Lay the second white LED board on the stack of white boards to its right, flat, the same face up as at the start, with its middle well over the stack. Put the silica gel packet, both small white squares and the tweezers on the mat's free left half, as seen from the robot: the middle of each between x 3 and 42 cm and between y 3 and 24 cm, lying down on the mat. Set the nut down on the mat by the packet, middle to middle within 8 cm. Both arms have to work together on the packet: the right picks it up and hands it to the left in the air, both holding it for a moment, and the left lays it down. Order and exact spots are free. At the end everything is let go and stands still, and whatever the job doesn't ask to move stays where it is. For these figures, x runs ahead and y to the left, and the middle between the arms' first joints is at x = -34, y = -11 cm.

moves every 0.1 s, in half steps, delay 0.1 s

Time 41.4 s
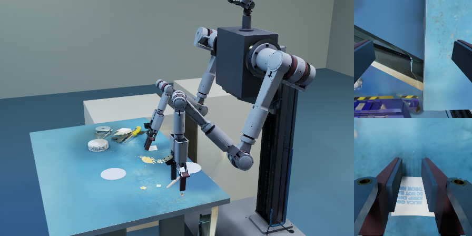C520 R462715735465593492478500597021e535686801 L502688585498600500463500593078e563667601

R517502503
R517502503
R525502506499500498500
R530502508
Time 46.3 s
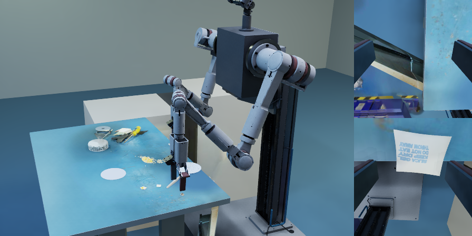C520 R501713745499600500462500592069e541686800 L502688585498600500463500593078e563667601

R505500502
hold
R508492503
R512484506
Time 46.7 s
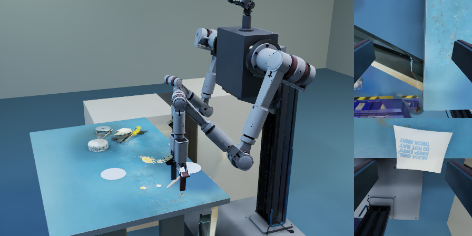C520 R502713745499600500461500592069e542686800 L502688585498600500463500593078e563667601

R505490502
hold
hold
hold
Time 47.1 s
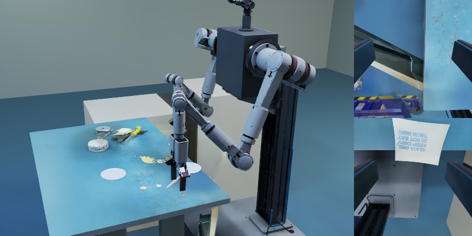C520 R503711746500600500461500592069e542686800 L502688585498600500463500593078e563667601

R500510504500502500500
R500522509500504500500
R500526509502504499500
R501518506
R502516504
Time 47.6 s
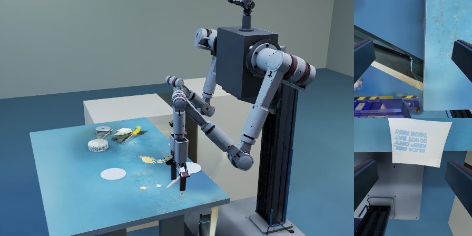C520 R504715747499600500463500593069e544686803 L502688585498600500463500593078e563667601

R501520502
R501520502
R501520502
R501512502499502498476
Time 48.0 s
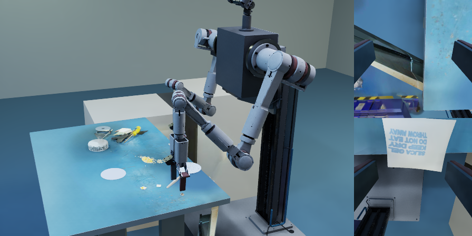C520 R503719747499600500463500593069e546687805 L502688585498600500463500593078e563667601

R503502501499502498476
R500500500500500500484
R499500498500500500492
R500500500500500500493
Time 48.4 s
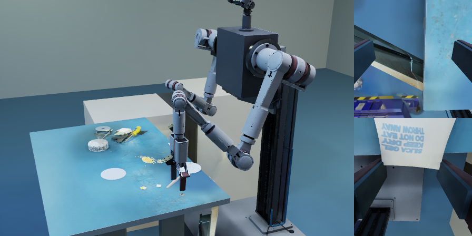C520 R503720748500600500464500593054e547687805 L502688585498600500463500593078e563667601

R500500500500500500493
R500498500
R500496500
R500486500
R500476500
R497472499e477500493
R497472499e475498494
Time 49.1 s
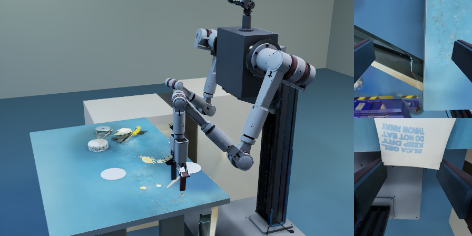C520 R504717748501600501464500593054e545687804 L502688585498600500463500593078e563667601

R497472499
R499472498
R499472498
R499480498
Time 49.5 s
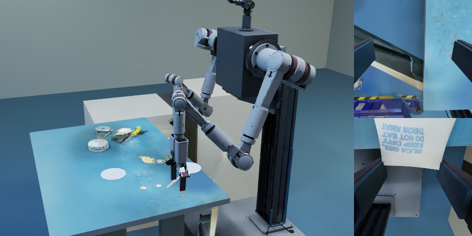C520 R504711748500600501464499593054e541686802 L502688585498600500463500593078e563667601

R497492499
hold
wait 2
R491500480497494504490e493498494
R464500429490484511490e472496478
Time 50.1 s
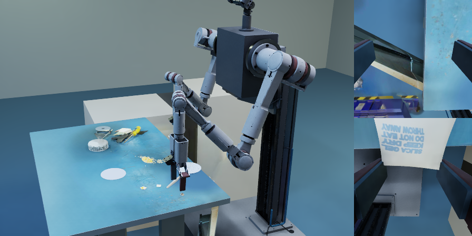C520 R503709747499600500464500593053e538686800 L502688585498600500463500593078e563667601

R436496369483470519490e446490457
R423490324479460525504e426482442
R426482301478458528500e418472435
R434474299479458530500e416466434
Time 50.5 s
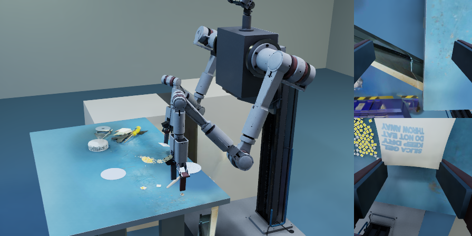C520 R489708716485598484442505582053e528683791 L502688585498600500463500593078e563667601

R448474321482462528500e425464440
R464476362489470523500e442468452
R479486419493482514500e464478471
R493494470498494505500e486492489
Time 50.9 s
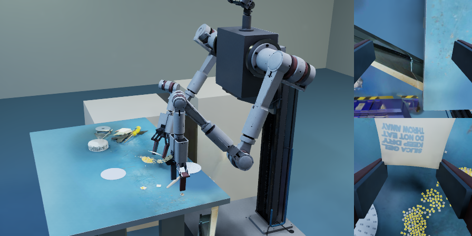C520 R479703684475592469424501565053e514677780 L502688585498600500463500593078e563667601

hold
hold
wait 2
L497500504e498500501
L488502517502498499500e494498505
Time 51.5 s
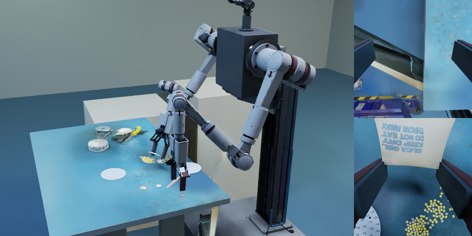C520 R479702680473590467422500563053e512676779 L502688585499600500463500593078e562667601

L474504534504494500500e486496509
L464504550504492500500e482494513
L457506564506492499500e475490516
L451506579508490498500e470488521
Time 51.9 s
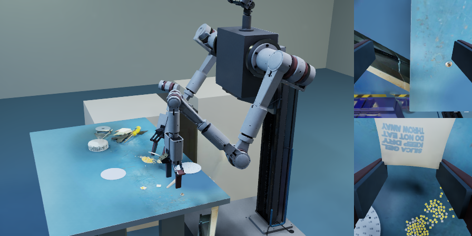C520 R479702680473590467422500563053e512676779 L497689592499600502458498591078e560667603

L447504589507488497500e465486523
L448504600507486497500e464484526
L450504610507486497500e463482529
L455500614506486495500e461480530
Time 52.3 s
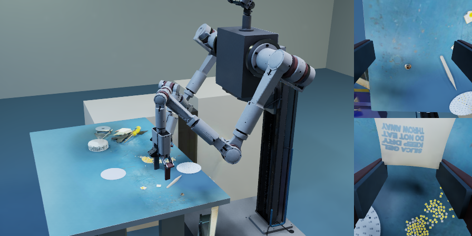C520 R478702680473590467422500563053e512676779 L486690611500600508449493586078e553664608

L460498616506484493500e459476530
L466498616506482493500e460476532
L474498614503482492500e463476533
L481498609500484491500e464474531
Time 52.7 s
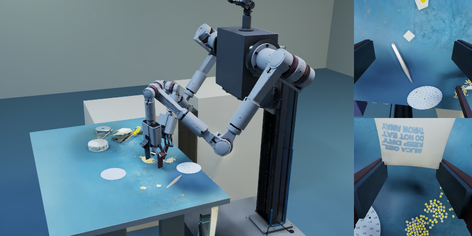C520 R478702680473590467422500563053e512676779 L476690639504599513436493576078e544658615

L485498600500484491500e467474529
L492498590499484494500e472476529
L496498580499486494500e476480525
L499498567499488494500e477480522
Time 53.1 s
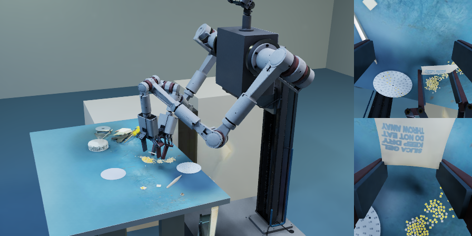C520 R478702680473590467422500563053e512676779 L474690660509599514426497567078e537653621

L500498551497490495500e483484519
L502500537496492497500e489488514
L501500521e494494507
L499500507e497498504
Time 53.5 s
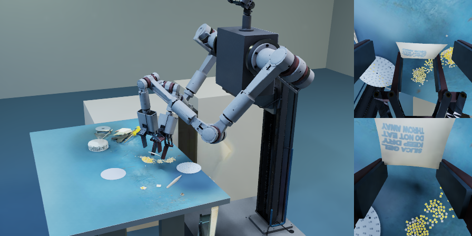C520 R478702680473590467422500563053e512676779 L474690671511599513421500561078e534650625

hold
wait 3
L501504502
L501510502
L503512501
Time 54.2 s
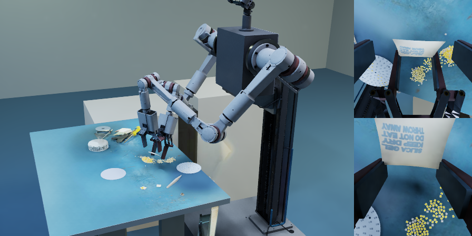C520 R478702680473590467422500563053e512676779 L474691671510599513421500561078e534650625

L503510501e496492473
L501510502e494488468
L499508494
L501506497
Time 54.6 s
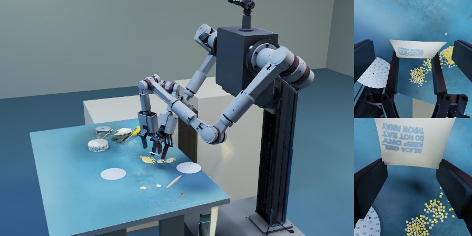C520 R478702680473590467422500563053e512676779 L474693672510599514421500562078e534649621

L500508500
L501506502e496490482
L503506501e496488478
L500506496
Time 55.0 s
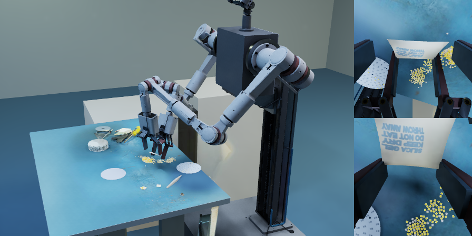C520 R478702680473590467422500563053e512676779 L474694673511598514421500562078e533649620

L499504498
L500504500
L502506499
L502506499
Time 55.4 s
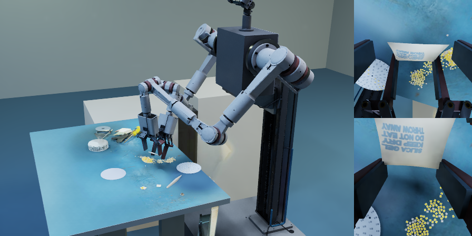C520 R478702680473590467422500563053e512676779 L474695672510599514421500562078e533648618

L500504500e497494488
L500504500e497492488
L499504498
L500506500
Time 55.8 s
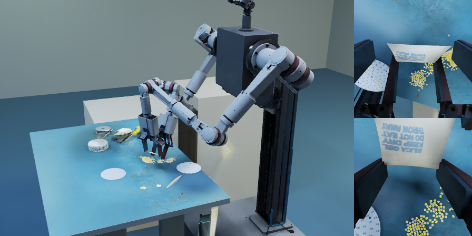C520 R478702680473590467422500563053e512676779 L474696673510599514421500562078e533648617

L503506501
L502502499500500500469
L500500500500500500469
L500500500499498498478
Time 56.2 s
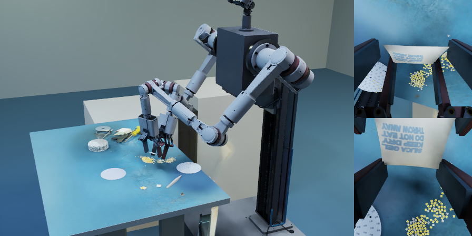C520 R479702679474591467422500562053e512676779 L474697673510599514421499562065e533648617

L500500500499498498488
L499500498500498500489
L499500498500498500489
L500500500500500500490
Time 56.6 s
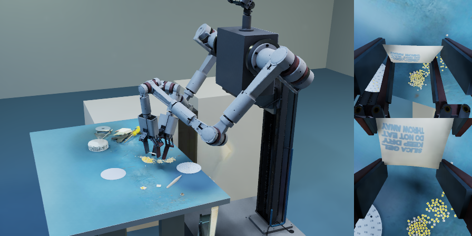C520 R479703679474591467422500562053e512676779 L474696673510598514421499562059e533648617

hold
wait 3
R500500500500500500518
R500500500500500500518
R500500500500500500513
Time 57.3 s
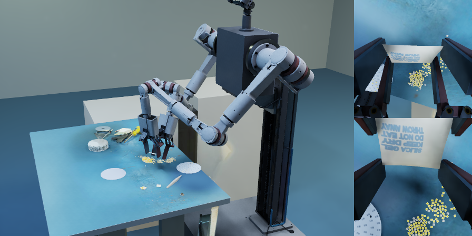C520 R479703679474591467421500562062e512676779 L474696673510598514421499561059e533648617

hold
hold
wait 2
R504490505
R506478508
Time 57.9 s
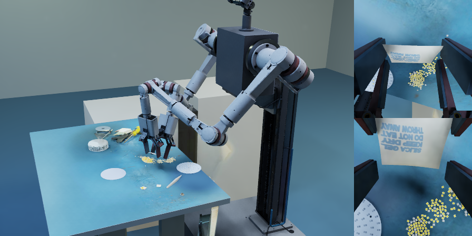C520 R479702680474591467422500562069e512676779 L474696673510598514421499561059e533648617

R506474508
R506474508
R504486505
R504486505500500500481e482494504
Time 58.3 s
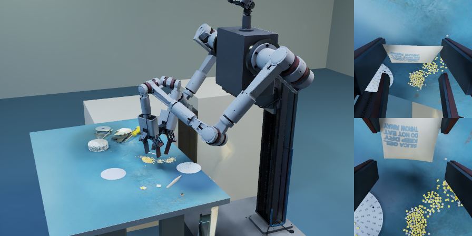C520 R480698682474591468422500562069e511675778 L474696673510598514421499561059e533648617

R506478508500500500481e479492501
R503474507499498503487
R502486504
hold
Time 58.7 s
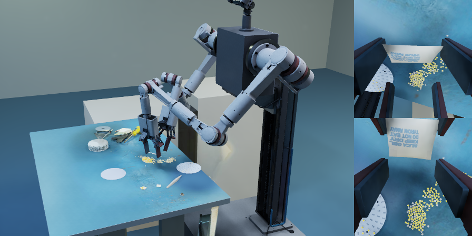C520 R481693683473591467422500562050e509674778 L474696673510598514421499561059e533648617

hold
hold
L501508484503498496490e503500492
L502528439506496488490e510502469
L505548385509494478490e518498440
